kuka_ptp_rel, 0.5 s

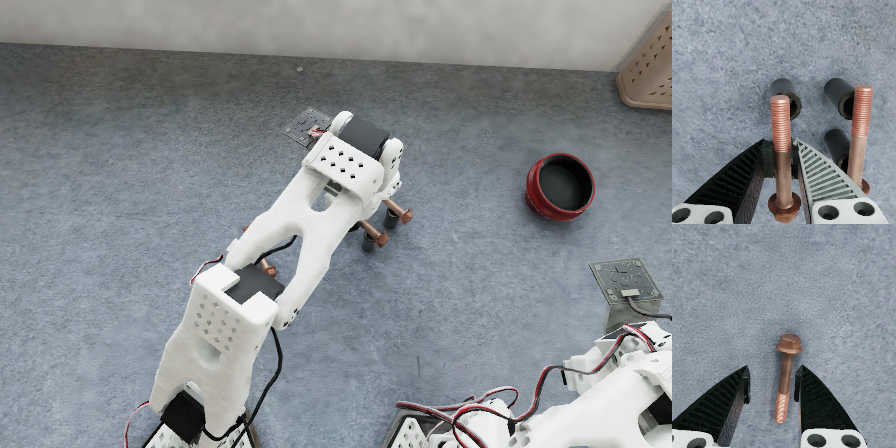R joints 61 -32 47 61 -20, 75 -268 55, 11 -22 -97, 7 -97 23, 18. L joints 30 42 -49 92 -6, 235 -37 58, 8 -5 -100, 74 -66 9, 9. Camera 42 -2 451, 41 -1 -91, 3 -100 2

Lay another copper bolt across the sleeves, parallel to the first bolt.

R: PTP_REL {A1 5.35, A2 0.08, A3 2.73, A4 -3.31, A5 2.50}
R: GRIP(17.9)
L: PTP_REL {A1 0.05, A2 0.83, A3 -0.81, A4 0.78, A5 0.18}
L: GRIP(0.0)
